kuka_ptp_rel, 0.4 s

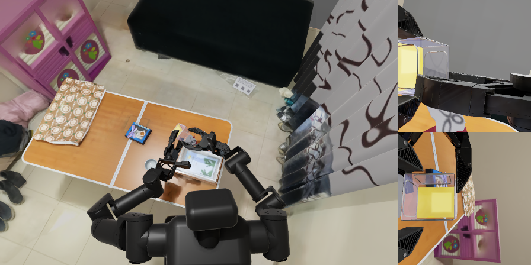R joints -20 -18 35 -89 -22 12 30, 520 96 146, 44 88 -19, 89 -45 -6, 83. L joints -18 50 -58 -117 -25 34 20, 520 128 158, 94 -32 -10, -18 -25 -95, 80. Camera 32 32 1317, 39 -1 -92, -1 -100 1

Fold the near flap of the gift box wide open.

R: PTP_REL {A1 -0.38, A2 -0.75, A3 -0.48, A4 0.37, A5 -0.55, A6 -0.26, A7 0.86}
R: GRIP(82.4)
L: PTP_REL {A1 -0.02, A2 0.09, A3 0.05, A4 -0.05, A5 0.08, A6 0.00, A7 -0.01}
L: GRIP(38.7)
